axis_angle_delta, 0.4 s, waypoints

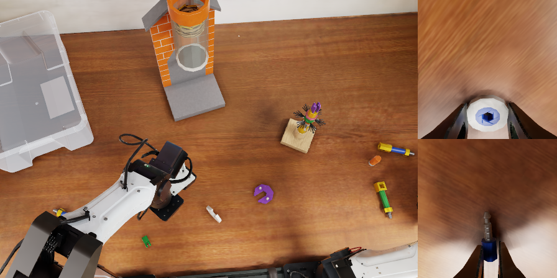R 118 -541 14, 11 6 -99, 49 -87 0, 11. L 201 127 13, 1 -1 -100, -72 -70 0, 31. Camera 23 29 893, 37 -3 -93, -8 -100 0

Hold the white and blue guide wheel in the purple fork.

right position: 0.2 -0.1 1.1; rotation: -0.04 -0.12 -0.99 0.5; gripper: 0.0
left position: 0.2 -0.3 1.2; rotation: -0.06 0.83 0.55 0.4; gripper: 2.8
